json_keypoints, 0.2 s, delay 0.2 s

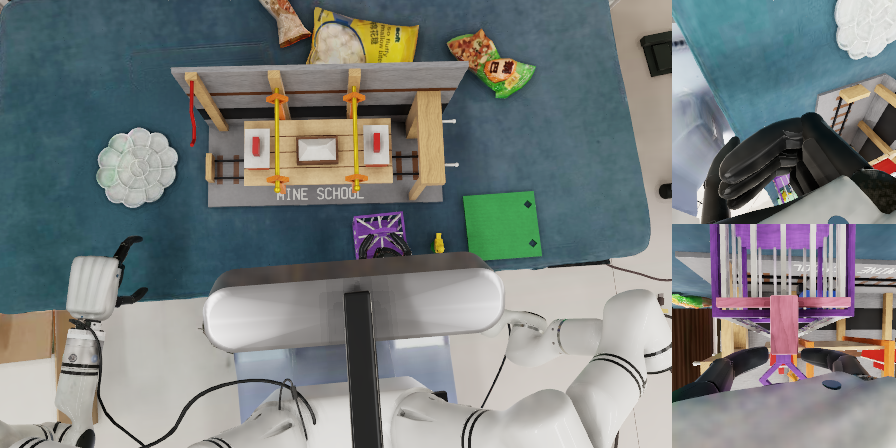R 314 -96 133, 94 2 -33, -2 100 1, 30, tips 1 99 120, -13 127 147, -18 70 92, -34 75 80, -51 77 69. L 299 355 141, 30 -50 -81, 91 -10 39, 89, tips 2 77 137, 15 156 145, 20 69 88, 37 74 78, 53 78 69. Camera 193 3 1127, 15 -1 -99, -10 -100 0
{"right": {"points": [200.9, -98.5, 172.5, 314.8, -120.8, 133.1, 313.7, -70.7, 133.4], "thumb": [1.1, 99.2, 119.6], "index": [-12.7, 126.7, 147.1], "middle": [-17.9, 69.6, 92.3], "ring": [-34.3, 74.5, 80.4], "little": [-50.5, 76.9, 69.1]}, "left": {"points": [263.7, 415.1, 238.7, 349.2, 349.8, 162.6, 249.2, 360.3, 119.7], "thumb": [2.2, 76.9, 136.6], "index": [14.7, 155.5, 145.4], "middle": [20.5, 68.8, 87.6], "ring": [37.1, 73.8, 77.8], "little": [53.2, 77.6, 69.3]}}

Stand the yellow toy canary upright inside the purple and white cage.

{"right": {"points": [189.8, -98.0, 176.9, 303.8, -123.5, 137.4, 302.4, -66.3, 138.0], "thumb": [1.2, 99.6, 119.0], "index": [-12.7, 126.0, 147.0]}, "left": {"points": [263.6, 415.1, 238.6, 351.2, 349.6, 163.4, 246.9, 360.5, 118.7], "thumb": [2.1, 77.7, 136.2], "index": [14.7, 155.4, 145.5]}}
